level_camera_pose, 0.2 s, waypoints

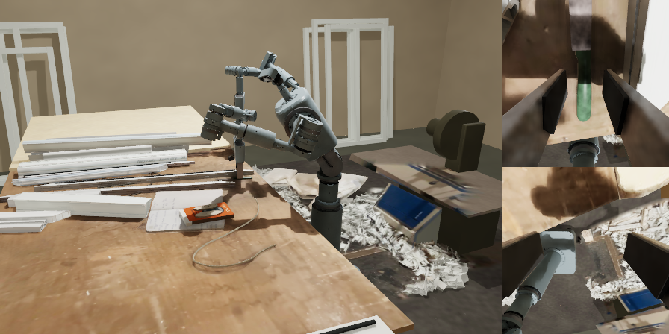R -62 656 2518, 0 100 0, 4 0 100, 87. L -57 801 2086, 0 100 0, -10 0 99, 38. Base. Head 24 58. Camera 830, 0 34 94, 100 0 0
R485664879500600500504500600087 L486700771500600500490500599038 B500500500 E500500

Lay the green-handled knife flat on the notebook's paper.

R484664879500600499504501600087 L486704771499600501490499599038 B500500501 E499500
